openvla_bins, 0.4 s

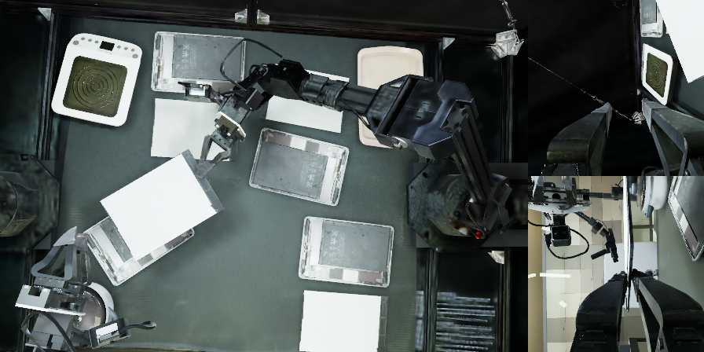R -118 -7 707, -59 80 -6, -5 3 100, 3. L -286 92 575, 19 -90 40, -12 38 92, 28. Camera 840, 6 -7 -100

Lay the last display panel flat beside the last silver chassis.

101 151 133 131 131 124 0 113 121 121 113 125 128 120
